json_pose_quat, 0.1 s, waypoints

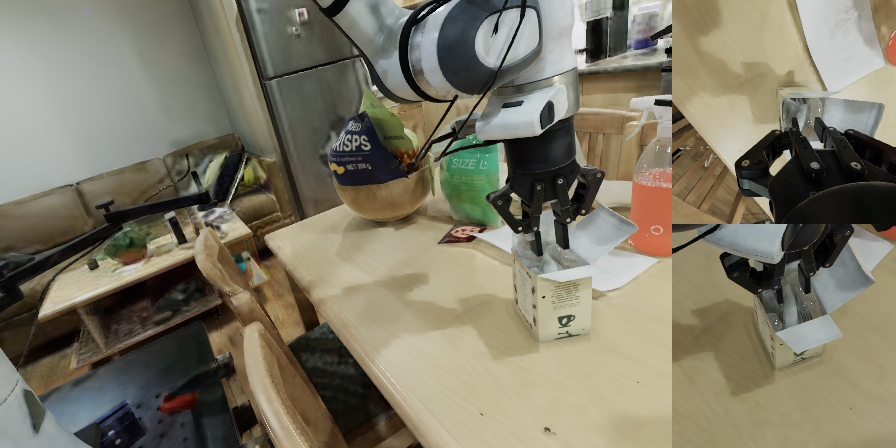R 641 -84 129, 6 -4 -100, 88 -47 7, 29. Camera 229 -387 416, 35 85 -39, 86 -46 -23
{"arm": {"position": [0.641, -0.084, 0.129], "rotation": [0.033, 0.857, 0.515, 0.016], "gripper": 0.029}}

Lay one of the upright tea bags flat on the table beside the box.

{"arm": {"position": [0.638, -0.085, 0.118], "rotation": [0.032, 0.853, 0.521, 0.016]}}
